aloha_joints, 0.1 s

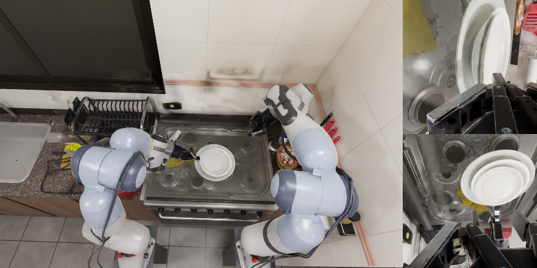R joints 5 0 -14 -117 32 103 -111, 510 -258 322, -10 54 -84, -99 -3 10, 48. L joints -14 12 0 -140 -85 121 -124, 424 7 147, -3 -87 -49, 3 -49 87, 0. Camera -95 -1 1251, 53 -1 -85, 3 -100 3
[-0.240, 0.216, -0.002, -2.452, -1.486, 2.114, -2.170, 0.00, 0.086, 0.003, -0.253, -2.041, 0.562, 1.791, -1.936, 0.55]

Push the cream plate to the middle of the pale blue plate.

[-0.279, 0.234, -0.022, -2.435, -1.505, 2.201, -2.189, 0.00, 0.086, 0.003, -0.253, -2.041, 0.562, 1.791, -1.936, 0.55]
